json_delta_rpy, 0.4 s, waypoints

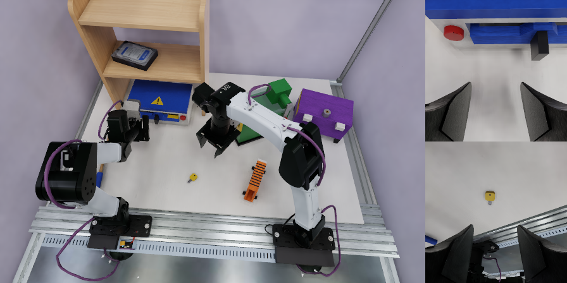R 241 20 149, 5 5 -100, -57 -82 -7, 56. L 367 309 64, 87 -3 -50, -4 -100 -1, 60. Camera -180 0 888, 52 2 -85, 6 -100 2

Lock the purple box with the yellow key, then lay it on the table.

{"right": {"position": {"x": -29.3, "y": 44.0, "z": -84.6}, "rotation": {"roll": 2.7, "pitch": 10.1, "yaw": -2.6}, "grip": 0.64}, "left": {"position": {"x": 0.1, "y": 0.0, "z": 0.1}, "rotation": {"roll": -0.1, "pitch": 0.1, "yaw": 0.0}}}
